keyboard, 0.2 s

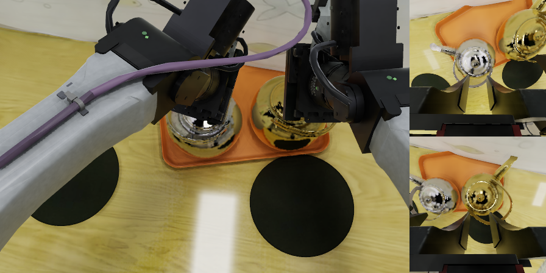R 146 553 274, -11 82 56, 99 10 5, 41. L -2 555 272, 19 88 44, 94 -4 -34, 37. Camera 699, 0 93 37, 100 0 0

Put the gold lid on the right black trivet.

R> f1 w1 l1 L> d1 f3 w1 e1 j1
